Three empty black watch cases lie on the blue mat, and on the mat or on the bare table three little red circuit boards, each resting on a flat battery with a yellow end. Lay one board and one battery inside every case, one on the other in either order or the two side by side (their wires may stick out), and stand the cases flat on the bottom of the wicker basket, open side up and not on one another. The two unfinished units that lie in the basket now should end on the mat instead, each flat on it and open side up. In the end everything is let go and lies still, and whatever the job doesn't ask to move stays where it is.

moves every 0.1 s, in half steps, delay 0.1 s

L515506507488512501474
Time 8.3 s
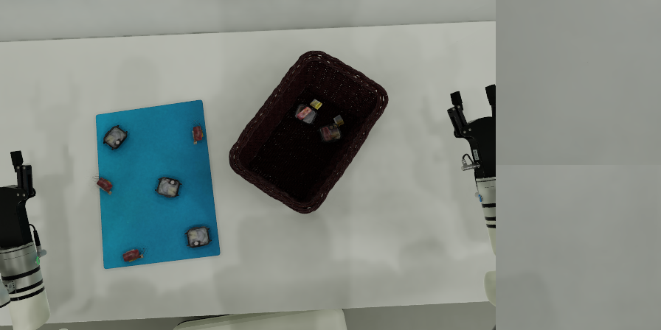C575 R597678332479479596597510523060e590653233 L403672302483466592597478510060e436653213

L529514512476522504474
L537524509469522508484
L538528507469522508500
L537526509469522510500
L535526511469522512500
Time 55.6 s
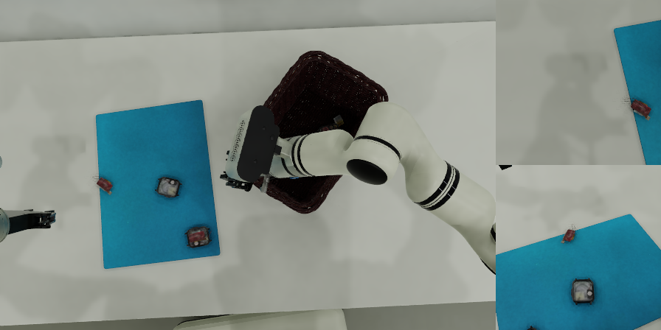C575 R492693302445582516523497597037e582638265 L416688281501597526600500496028e389594216

R444520447498482502490
R466512469498490500490
R468524475498490500490
R462540477500488500490
R455550466498486500490
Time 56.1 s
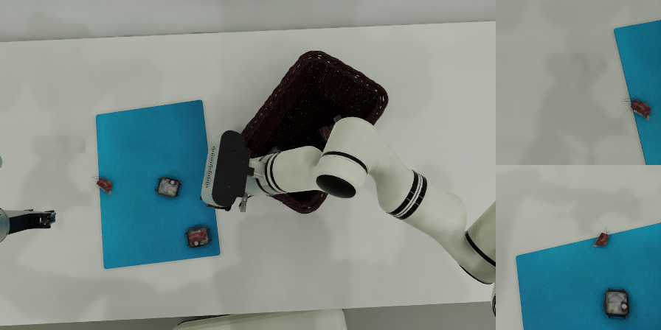C575 R482700293444582508512499599037e575639264 L416688281501597526600500496028e389594216

R470528479498490500490
R477536490498492500490e485490511
R474554496500490502490e479490510
R476566496498488500490
R476558496498490500490
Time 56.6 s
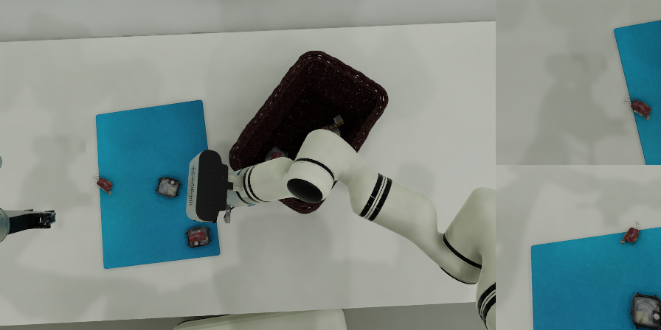C575 R475713290443582501501499600037e569639264 L416688281501597526600500496028e389594216

R478550494498494502490
R486530495
R490520497498500500490e485490509
R488520499e483486513
R494518502
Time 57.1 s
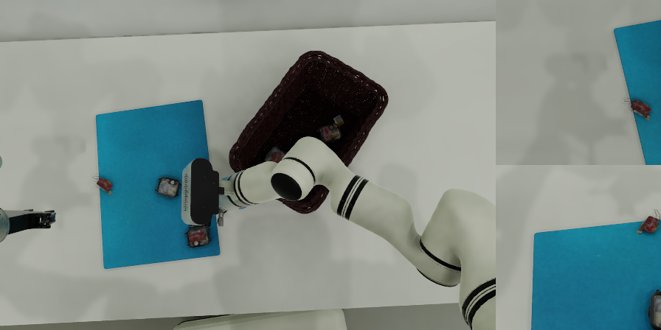C575 R472722290443582499498500600037e563639264 L416688281501597526600500496028e389594216

R496514502
R494506498500498502514
R496500498498498502509
R496498500498500502506e499490510
Re501492508
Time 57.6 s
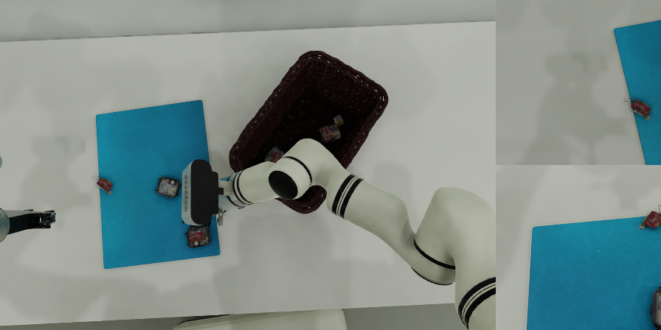C575 R471724289443582498497501600046e561638265 L416688281501597526600500496028e389594216

R500488502
R500478502
R500472500
R502470500
R500480500e509482517
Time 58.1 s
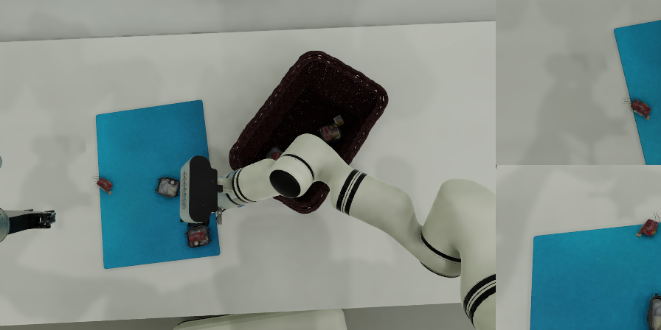C575 R471719290442582498498501600046e563637267 L416688281501597526600500496028e389594216

R500494500e503486512
hold
hold
hold
R505498482500496496508
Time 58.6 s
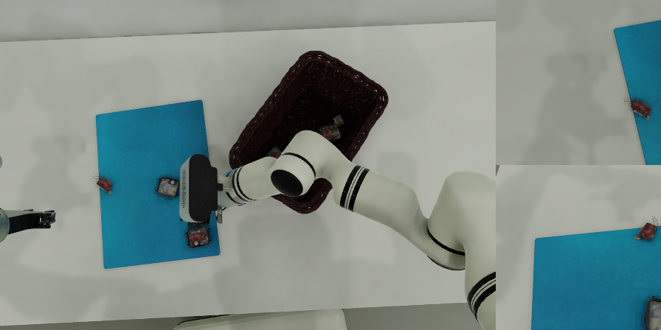C575 R472718290443582498497500600046e564635269 L416688281501597526600500496028e389594216

R513498467501490492508
R522500448503480484505
R529502438504476480500
R516512449503478482500
R509524469503484486500
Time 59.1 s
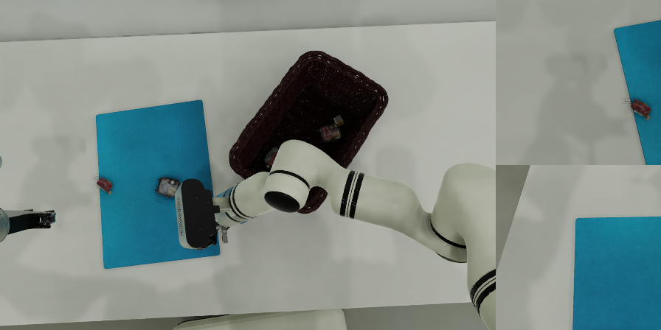C575 R476719278454588492483500599053e563632270 L416688281501597526600500496028e389594216

R501530484503490490500
R498530494500492494500e470490502
R498524498e480490504
R498516500
R498508498500500500474
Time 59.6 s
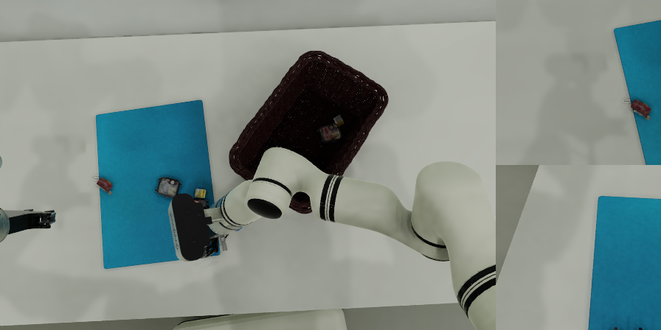C575 R476725276459591490477500597053e558631270 L416688281501597526600500496028e389594216

R498504498500500500474
R500502498500500500484
R500502498500500500492
R500502498500500500492
R500502498500500500492
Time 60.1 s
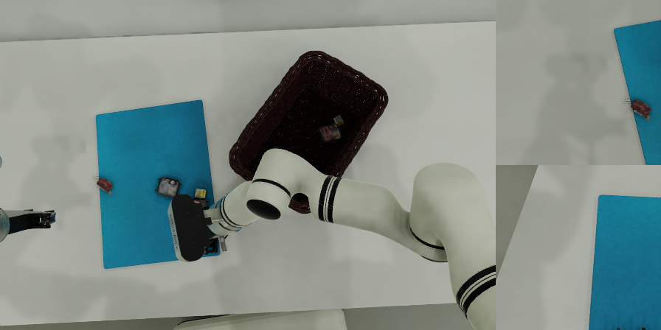C575 R476725276459591490477500597037e559630271 L416688281501597526600500496028e389594216

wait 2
R504484500
R508468501
R521450510502506500490
R529436514502510500490e543456534
R521462512e526466524
R507490507
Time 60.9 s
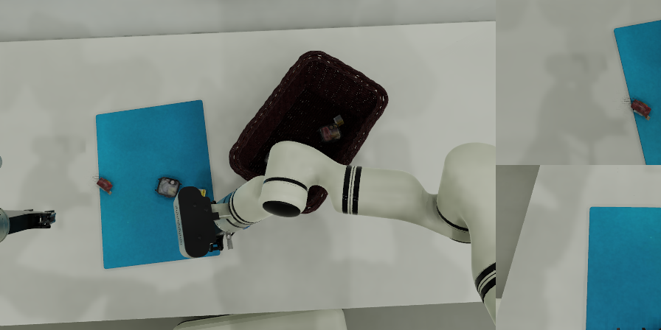C575 R480714278458591493483499598037e564626275 L416688281501597526600500496028e389594216

R502500498
hold
hold
R512484505498504500490
R523466514498508500490
R543448542500516500490
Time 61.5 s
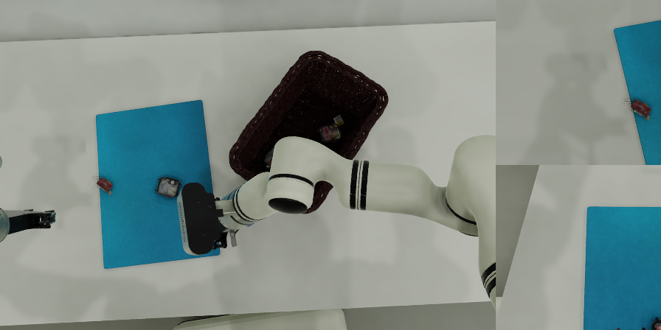C575 R483711279458591493485500599037e568622277 L416688281501597526600500496028e389594216

R557440561500522500490
R557448565502522498490
R548462554500520498490
R542466548500518500490
R529478533500514500490
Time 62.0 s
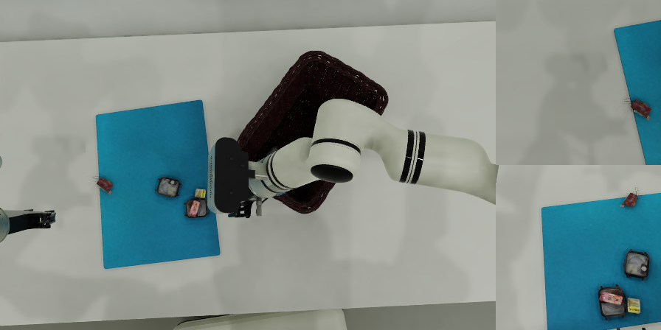C575 R495698293458591501503500600037e579615279 L416688281501597526600500496028e389594216

R531488535500514500490
R539492543498518500490
R549492558500522500490e533502491
R533496537500514500490e521506492
R533512535500512500490
